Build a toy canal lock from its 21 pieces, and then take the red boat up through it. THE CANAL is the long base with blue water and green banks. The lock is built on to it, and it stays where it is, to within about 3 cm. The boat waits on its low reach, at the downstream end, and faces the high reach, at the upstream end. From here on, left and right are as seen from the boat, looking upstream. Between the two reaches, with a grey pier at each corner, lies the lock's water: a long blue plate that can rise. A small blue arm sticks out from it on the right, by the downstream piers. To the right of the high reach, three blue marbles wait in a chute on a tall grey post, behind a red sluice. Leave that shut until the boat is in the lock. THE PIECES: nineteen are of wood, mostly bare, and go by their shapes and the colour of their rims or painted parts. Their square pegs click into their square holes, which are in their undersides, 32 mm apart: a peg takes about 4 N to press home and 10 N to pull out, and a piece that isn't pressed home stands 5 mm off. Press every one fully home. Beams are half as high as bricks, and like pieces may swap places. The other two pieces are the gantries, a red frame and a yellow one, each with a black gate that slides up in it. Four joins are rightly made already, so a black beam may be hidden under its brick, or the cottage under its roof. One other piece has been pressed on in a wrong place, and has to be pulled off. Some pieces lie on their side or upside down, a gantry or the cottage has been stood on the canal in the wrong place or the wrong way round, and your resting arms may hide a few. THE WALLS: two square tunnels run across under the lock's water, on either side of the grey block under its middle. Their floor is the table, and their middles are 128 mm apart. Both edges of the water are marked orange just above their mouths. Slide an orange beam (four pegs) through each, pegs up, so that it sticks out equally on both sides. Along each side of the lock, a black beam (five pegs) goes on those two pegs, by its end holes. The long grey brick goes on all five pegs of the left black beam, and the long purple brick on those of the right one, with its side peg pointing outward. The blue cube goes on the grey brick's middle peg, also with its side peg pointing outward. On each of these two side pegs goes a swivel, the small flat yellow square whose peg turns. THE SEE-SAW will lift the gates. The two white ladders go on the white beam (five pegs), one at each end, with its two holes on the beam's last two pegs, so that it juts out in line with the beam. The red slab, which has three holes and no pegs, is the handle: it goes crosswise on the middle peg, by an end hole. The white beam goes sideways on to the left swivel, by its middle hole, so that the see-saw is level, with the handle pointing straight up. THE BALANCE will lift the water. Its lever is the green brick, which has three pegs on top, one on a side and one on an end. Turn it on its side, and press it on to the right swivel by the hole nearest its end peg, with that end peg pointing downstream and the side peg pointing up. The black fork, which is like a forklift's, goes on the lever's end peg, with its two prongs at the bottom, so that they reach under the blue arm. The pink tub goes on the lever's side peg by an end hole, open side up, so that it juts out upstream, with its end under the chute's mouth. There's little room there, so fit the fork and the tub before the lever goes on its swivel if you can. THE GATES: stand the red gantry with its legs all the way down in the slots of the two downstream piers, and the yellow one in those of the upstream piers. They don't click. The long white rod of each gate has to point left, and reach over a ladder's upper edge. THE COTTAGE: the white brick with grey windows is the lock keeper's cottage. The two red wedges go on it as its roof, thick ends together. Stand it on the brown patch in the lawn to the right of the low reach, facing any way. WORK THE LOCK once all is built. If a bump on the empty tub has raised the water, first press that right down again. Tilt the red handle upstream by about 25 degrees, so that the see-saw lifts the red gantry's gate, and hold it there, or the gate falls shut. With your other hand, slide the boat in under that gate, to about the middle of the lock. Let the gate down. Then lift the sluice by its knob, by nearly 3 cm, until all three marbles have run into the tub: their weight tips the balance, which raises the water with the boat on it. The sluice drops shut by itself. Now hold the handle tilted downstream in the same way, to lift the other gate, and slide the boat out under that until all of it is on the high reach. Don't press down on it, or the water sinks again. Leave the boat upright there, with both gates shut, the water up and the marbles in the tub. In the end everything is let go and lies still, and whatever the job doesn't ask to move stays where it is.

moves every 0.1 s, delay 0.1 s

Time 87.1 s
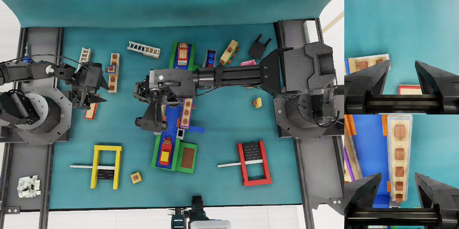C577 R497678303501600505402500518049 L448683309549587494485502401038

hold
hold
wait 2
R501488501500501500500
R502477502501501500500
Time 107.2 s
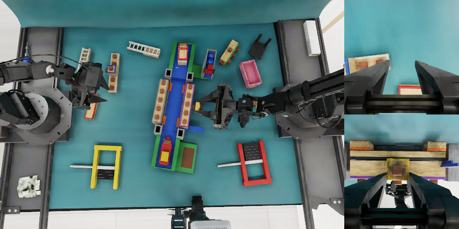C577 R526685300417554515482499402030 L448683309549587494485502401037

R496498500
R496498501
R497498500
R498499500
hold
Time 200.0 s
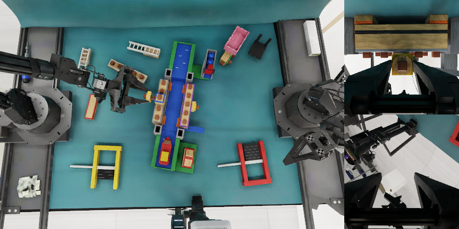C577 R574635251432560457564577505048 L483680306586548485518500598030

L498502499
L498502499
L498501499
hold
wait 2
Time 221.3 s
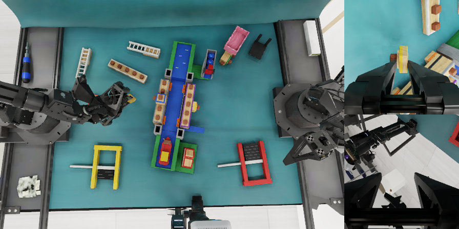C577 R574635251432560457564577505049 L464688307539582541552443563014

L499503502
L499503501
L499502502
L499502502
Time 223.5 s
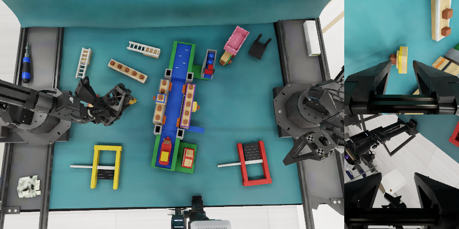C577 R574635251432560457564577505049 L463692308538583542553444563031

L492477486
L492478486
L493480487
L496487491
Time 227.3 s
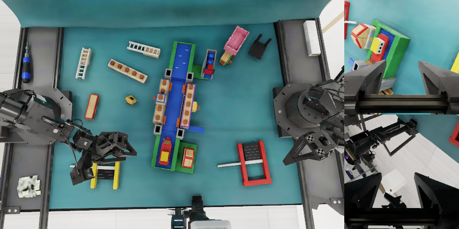C577 R574635251432560457564577505049 L471673253569565469428559463048

L516487510470465499500
L516489518472463499500
L513494529476461499500
L510499537478460500500
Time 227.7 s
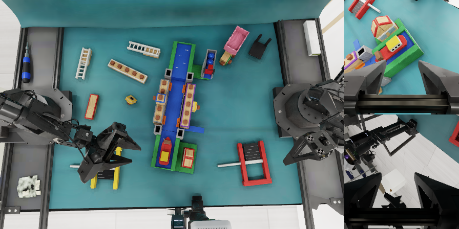C577 R574635251432560457564577505049 L477668257581555480453541422048

L503505544481458501500
L498510549484457503500
L487516552487456505500
L479521553488455506500
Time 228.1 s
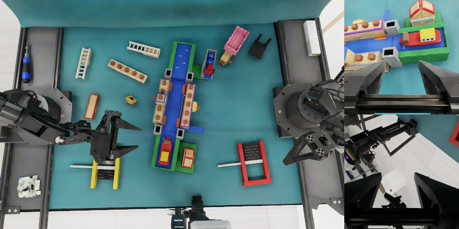C577 R574635251432560457564577505049 L478669273582556510497521402048

L470526551488454506500
L464529548488454506500
L464527542489456502500
L465524536491460499500
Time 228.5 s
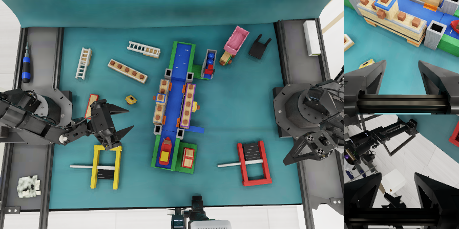C577 R574635251432560457564577505049 L468678290565565540547507412048

L471519529494467497500
L475516526496472496500
L488514521499483497500
L498514518501492499500
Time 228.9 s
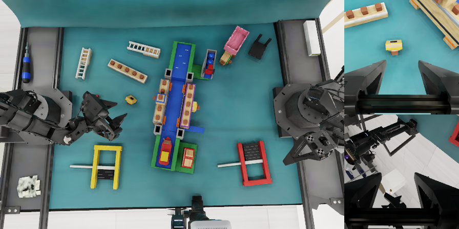C577 R574635251432560457564577505049 L460684298552566555574498432048

L501509513502497501500
L499506510502497501500
L498503507
L498502505
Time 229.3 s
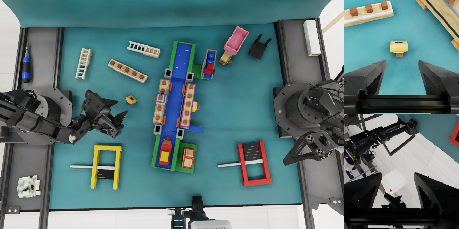C577 R574635251432560457564577505049 L461686300551565556574499433048

L498501505
L498501506
L499500504
L499500503
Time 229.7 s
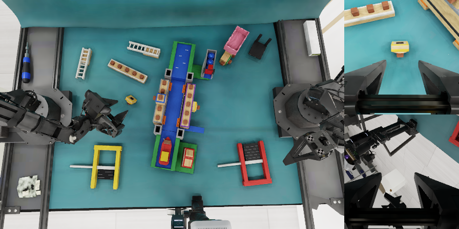C577 R574635251432560457564577505049 L461686301551565557575499434048

L499500502
L499501502
hold
hold
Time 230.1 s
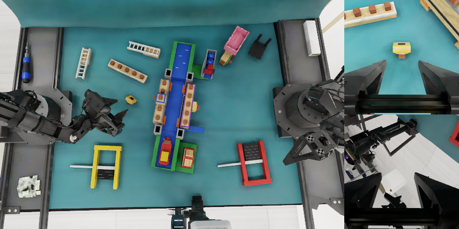C577 R574635251432560457564577505049 L460686301550565557576499435048

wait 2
L504506505501500499500
L508512509503499498500
L512516513503499498500
L514515514
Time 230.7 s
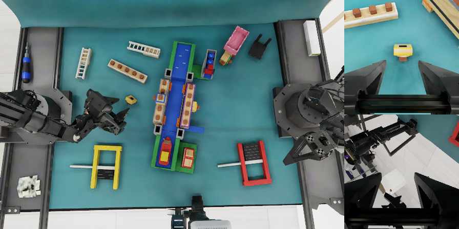C577 R574635251432560457564577505049 L462690305550562560576500436048

L514511511
L513508508
L510504503
L507501500
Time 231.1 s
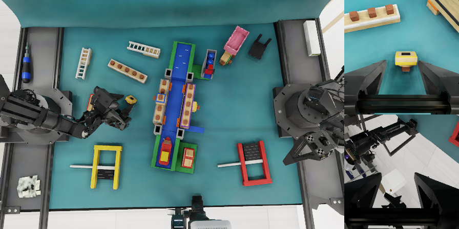C577 R574635251432560457564577505049 L465693308550562560576501435048

L506499497
L505498498
L505498498
L504498498
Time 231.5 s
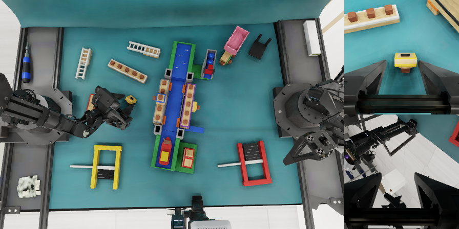C577 R574635251432560457564577505049 L465693308551562560576500435048

L503498499
L502499499
L502499499
hold
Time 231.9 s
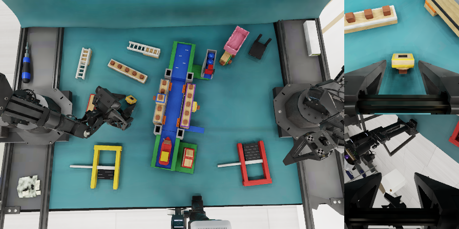C577 R574635251432560457564577505049 L466693308551562560576500435048

L500499499500500500467
L500499500500500500467
L500500500500500500479
L501500499500500500486
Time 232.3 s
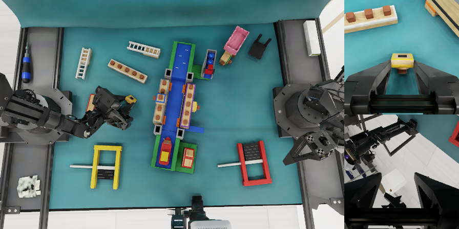C577 R574635251432560457564577505049 L466693308551562560577500436030

L501499500500500500486
L500499500500500500486
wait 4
L500487500
L500474500
L503461500501499499490
L506455501501498497490
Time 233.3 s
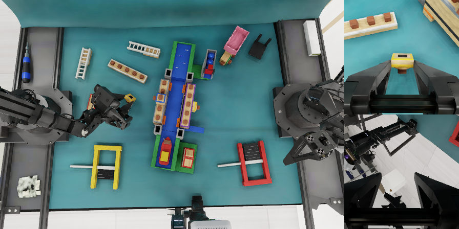C577 R574635251432560457564577505049 L466683308551561561576501435030

L507443501501498497490
L506434501501498497490
L513430496498502492490
L521430492496506487490
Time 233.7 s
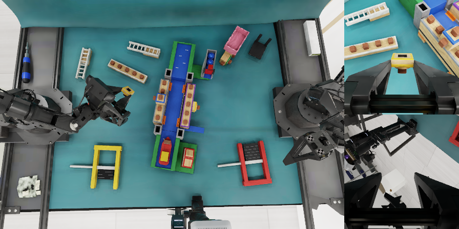C577 R574635251432560457564577505049 L468664308553559561576500435030

L537438485495512480490
L549444481495516474490
L556453472494522474490
L556458464494526476490
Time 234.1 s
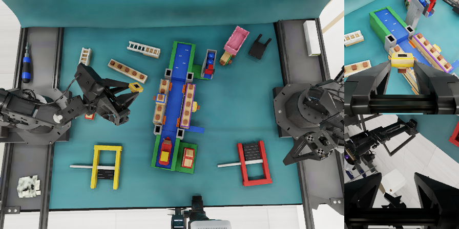C577 R574635251432560457564577505049 L484643300580543542556472422030

L548467457494529482490
L541477453494530489490
L531492455496529497490
L523503458497528503490
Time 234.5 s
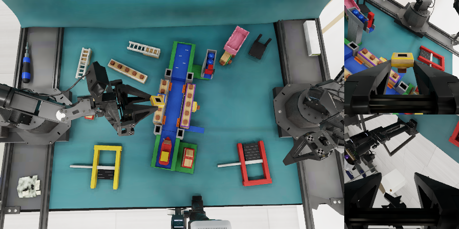C577 R574635251432560457564577505049 L497636284594534508522457412030

L513517467500524511490
L506526476503521516490
L497531492504515521490
L491531505506510524490
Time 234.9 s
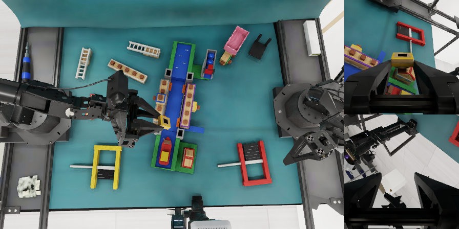C577 R574635251432560457564577505049 L497643276587548487508460409030

L485532532515503529490
L481536551524501534490
L476530565528506537490
L473520569526512536490
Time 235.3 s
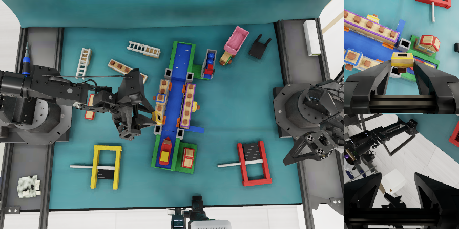C577 R574635251432560457564577505049 L489656291557582499512490401030

L471516557517521533490
L469518545508526531490
L478533527501519522490
L489546513498510512490
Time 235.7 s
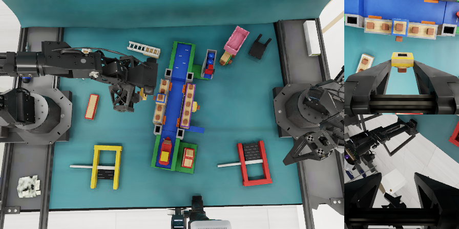C577 R574635251432560457564577505049 L480664306529596499487503401030

L501545502498504505490
L505539498498501502490
L511523497
L516512495
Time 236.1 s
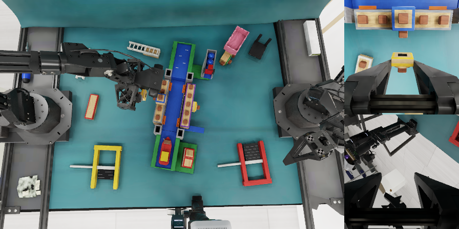C577 R574635251432560457564577505049 L482677307525597497483501401030

L513504496
L511500496
L507499497
L505499497
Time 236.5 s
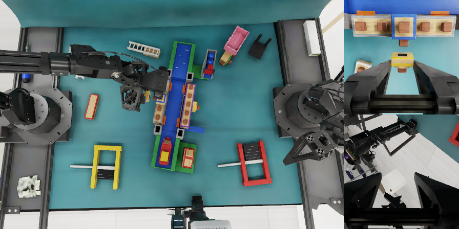C577 R574635251432560457564577505049 L484677306525597497483501401030

L505499497
L505499497
L504500497
L502500499
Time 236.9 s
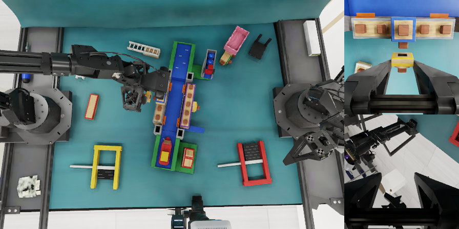C577 R574635251432560457564577505049 L485677306525597497483501401030

hold
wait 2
L503500499501500501490
L506499499
L505499498
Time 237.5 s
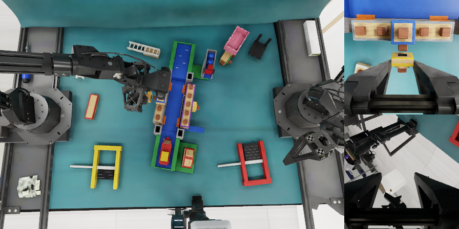C577 R574635251432560457564577505049 L486677305525597497484501401030

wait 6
L501500500
L501500500
L501499500
L502499500
L502500500
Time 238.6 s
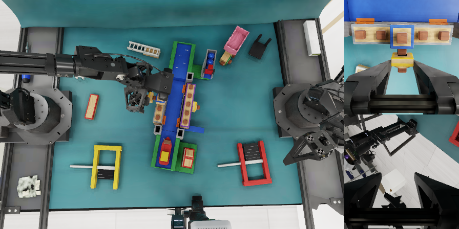C577 R574635251432560457564577505049 L487677305524597498483502401030

L502501500
L502500500
L503499500
L502499500
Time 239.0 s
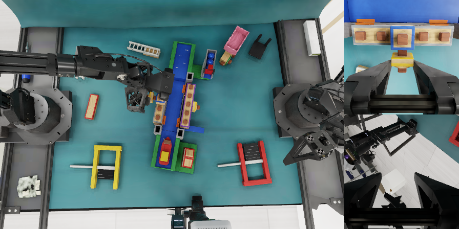C577 R574635251432560457564577505049 L487677305524597498484501401030

L502499500
L502499499
L502499500
hold
L502499500
L502499499
L502499499
hold
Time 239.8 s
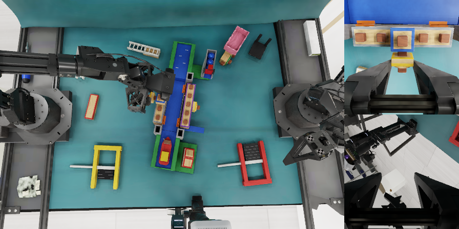C577 R574635251432560457564577505049 L488677305524597498483502401030

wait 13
L502500499501500504490
L504500498501500508490
L505501496501500506490
L505502495500501503490
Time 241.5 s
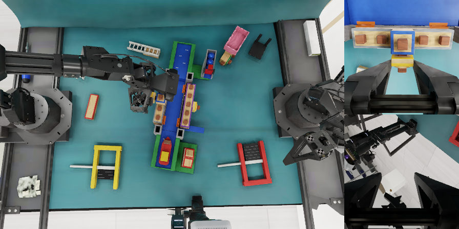C577 R574635251432560457564577505049 L489677305518598499484502401030

L506502494
L508503493
L508502491499501498490
L510501491499501497490
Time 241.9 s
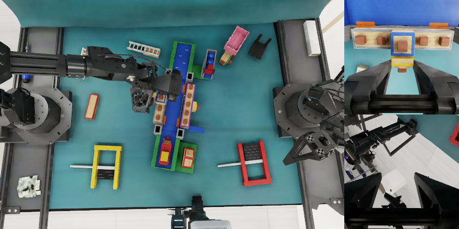C577 R574635251432560457564577505049 L489677305516599499484502401030

L509501492499501497490
L508501491
L508501491
L508501491
L505501495500501498490
L502500499500500499490
L502500499
L502500498
L502500498
L502500498
L502500498
L502500498
L502500498
L502500498
L502500498
L502501498
L502502497500501500490
L504502496
L505503494
L507503493499501498490
L508504490
